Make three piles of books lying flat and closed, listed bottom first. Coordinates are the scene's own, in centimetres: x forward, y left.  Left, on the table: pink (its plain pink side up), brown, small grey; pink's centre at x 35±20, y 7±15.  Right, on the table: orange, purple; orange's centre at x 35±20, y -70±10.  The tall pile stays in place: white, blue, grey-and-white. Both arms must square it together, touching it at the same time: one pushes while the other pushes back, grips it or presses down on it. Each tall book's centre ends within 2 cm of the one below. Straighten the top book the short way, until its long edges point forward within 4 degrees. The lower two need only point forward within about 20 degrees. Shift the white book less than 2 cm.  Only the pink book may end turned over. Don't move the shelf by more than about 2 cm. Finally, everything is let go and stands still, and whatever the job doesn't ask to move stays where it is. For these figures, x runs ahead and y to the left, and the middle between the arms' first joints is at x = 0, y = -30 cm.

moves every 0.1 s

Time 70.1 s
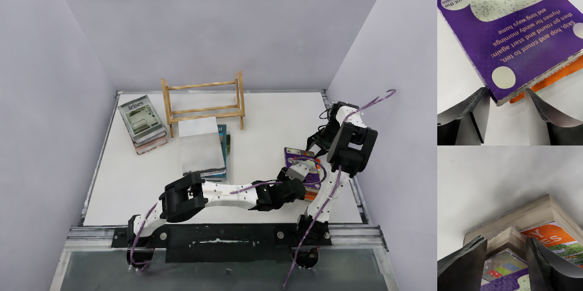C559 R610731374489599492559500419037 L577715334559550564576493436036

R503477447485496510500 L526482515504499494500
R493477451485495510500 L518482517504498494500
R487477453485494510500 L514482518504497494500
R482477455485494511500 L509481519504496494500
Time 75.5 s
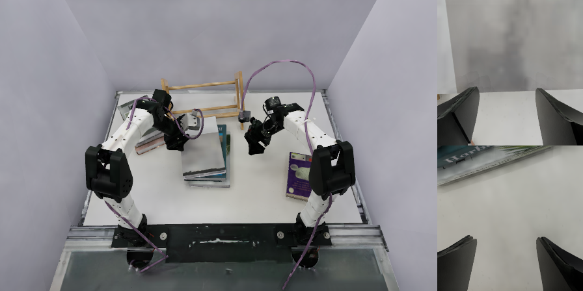C559 R535708369437578504528517594057 L467702373559580507512500401057

R424468495521469517500 L455486496501518476500
R446478502517479514500 L480498489499515480500
R464487508514486512500 L498506484498513484500
R479495510510492509500 L513505480497510487500
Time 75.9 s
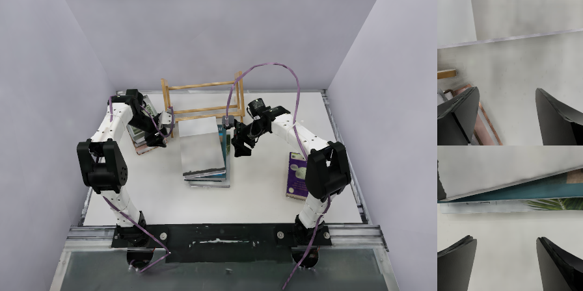C559 R521705367430572500507508599057 L453703377567574505503504400057

R486499509507495507500 L518503480496508488500
R490500505505496505500 L517501482495505490500
R491499503504496505500 L516500483494503490500
R491497503503496505500 L516499483493502491500
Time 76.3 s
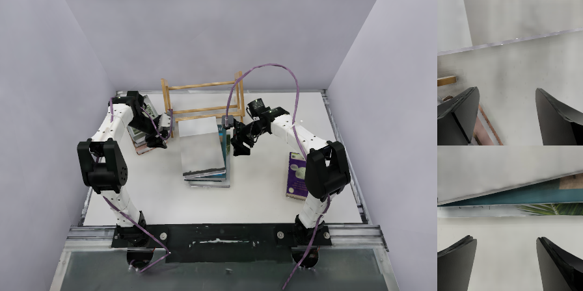C559 R521706368430571501506505600057 L454704376568573504500505400058

R491496502503496505500 L515499483493502491500
R491496502503496505500 L515499484494502491500
R491496501503496505500 L514499484494502491500
R492496502503496505500 L514499484494502491500
R492496501503496504500 L515498484494502491500
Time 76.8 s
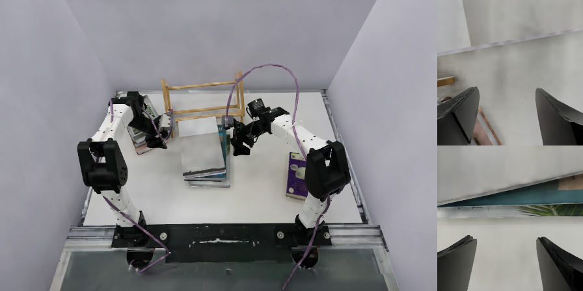C559 R520706369429571501506505600057 L454704376569573503500505400058

R492495501503496504500 L515498484494502491500
R492496501502496504500 L515498484494502491500
R492496501502496504500 L514498484494502491500
R492496501502497504500 L515498484494502491500
R492495501502497504500 L515498484494502491500
R492494501503497505500 L515498484493502491500
R492494501503497504500 L514498484493502491500
R492494501503497504500 L514498484493502491500
R492494501502497504500 L515498484493502491500
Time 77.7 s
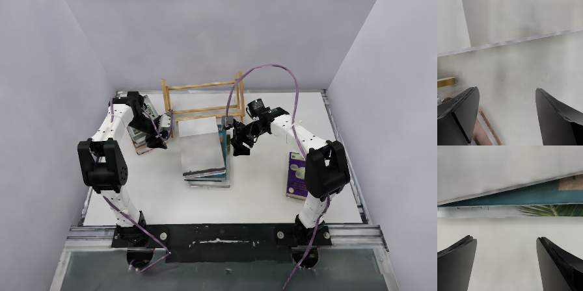C559 R520706369429571501506505600057 L454705376569572503499505400058

R493494502502497504500 L515497484494502491500
R493494502502497504500 L515497484494502491500
R493494501503497504500 L515497484494501492500
R492494501503497504500 L515497484494501492500
R492494501503497504500 L514497484493501492500
R493494501502497504500 L514497484494501492500
R493494502502497504500 L514497484494501491500
R493494502502497504500 L514497484494501491500
R492494501502497504500 L514497484494501492500
R492494501503497504500 L515496484494502492500
R492494501503497504500 L514496484494502492500
R493494501502497504500 L514496485494501492500
R493494502502497504500 L514496485494501492500
R493494502503497504500 L514496485494501492500
R492494501503497504500 L514496485494501492500
R492494501502497504500 L514496485494501492500
R493494502502497504500 L514496485494501492500
R493494502503497504500 L514496485494501492500
R493494501503497504500 L514496485494501492500
R492494501502497504500 L513496485494501492500
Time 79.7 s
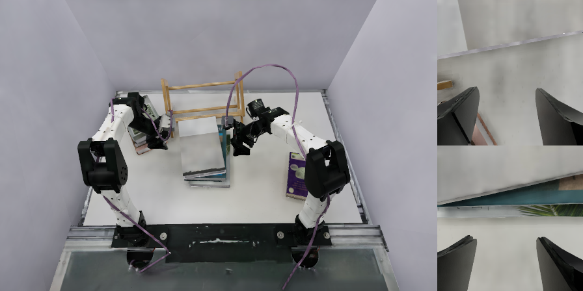C559 R520706369429571501506505600057 L455705375571571502499503400058

R493494501502497504500 L511496487495501493500
R493494501502497504500 L508496491497501495500
R493494501503497504500 L505496495498501497500
R492494501503497504500 L504497495
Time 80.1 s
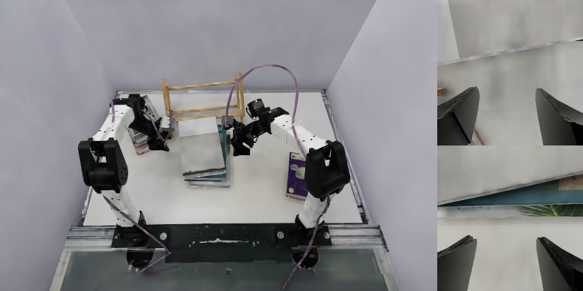C559 R520706369429571501506505600057 L457705373573569500499501400058

R492494501503497505500 L504497496
R493494501502497504500 L504497497
R493494502502497504500 L504497497
R491507501502497504528 L505511496500501498528
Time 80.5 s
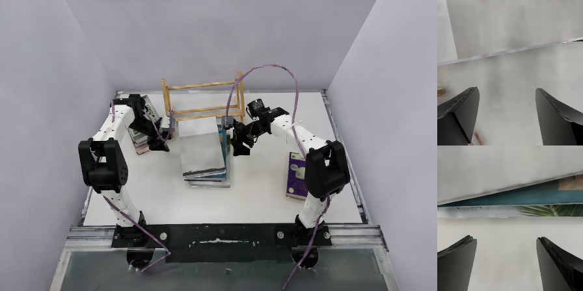C559 R520706369429571501506505600062 L457705373573569499499500400062

R490520501502497504528 L506524496500501498528
R489533501502497503520 L507537496500500499519
R489539502503497503500 L506539502
R486537505504497504500 L506540507504500500500
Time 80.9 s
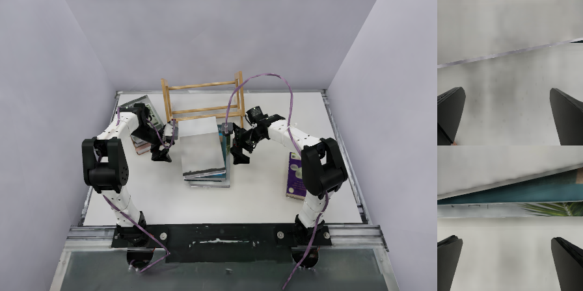C559 R521718367430572499506507600085 L458715369573568496497497400085

R485535506506497504500 L505541509504499501500
R483520508506497505500 L509530509503499500500
R483508509506498506500 L514517508503499499500
R481497509506498507500 L521505509503499498500
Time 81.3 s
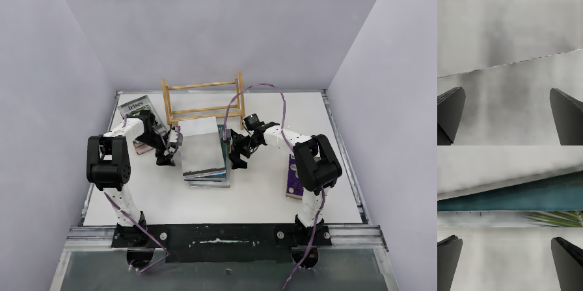C559 R519726368430571499505506600085 L461724369573568496497498400085

R481494507505499508500 L524500507503498497500
R481495503503498507500 L524499505501498496500
R482496501502498507500 L521497504501497496500
R483496501502498507500 L519494505502498496500
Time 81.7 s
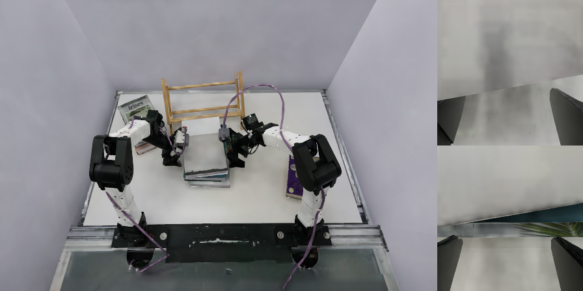C559 R517726369428569501505503600085 L468725369574567496497497400085

R484496500502498506500 L516494505502498496500
R484494499502497507500 L513491504502499495500
R483491499502496507500 L511489504502499494500
R483490498502495508500 L510488503502500494500
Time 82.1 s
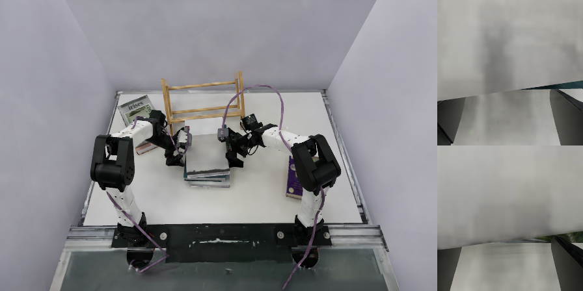C559 R515726369427568502505503600085 L470725370575566496497497400085

R482488498502495509500 L512487502503500493500
R481487499503494509500 L512487502503501493500
R482488499503495508500 L511488502503501493500
R483489500503495507500 L511488502503501494500
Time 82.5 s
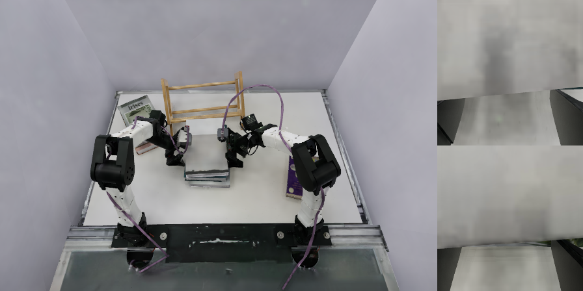C559 R514725369426567501504503600085 L471725370576565496497497400085

R484489501503496507500 L510488502503501494500
R485489501503496507500 L510488502503501495500
R485489501503496507500 L510488502503501495500
R485489501503496507500 L510488502503501495500
R485490501503496507500 L510488502503501495500
R485489501503496507500 L510488502503501495500
R485490501503496507500 L509489502503501495500
R485490501503496507500 L509489502503501495500
R485490501503496507500 L509490502502501495500
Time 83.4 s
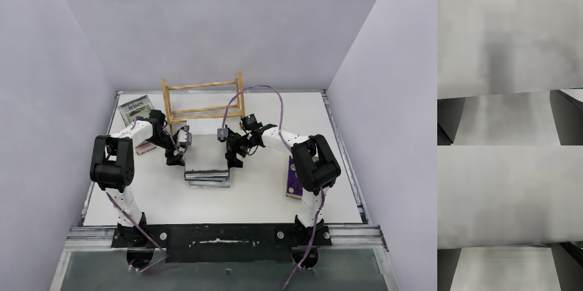C559 R514725369426567501504503600085 L471724370576565497497498400085

R485490501503496507500 L509491501502501495500
R485489501503496507500 L509492501502501495500
R485490501503496507500 L509492501502501495500
R484488501503495508500 L512490500502501494500
R483486500504494509500 L515489500502501493500
R486486500504494509500 L517489498502501493500
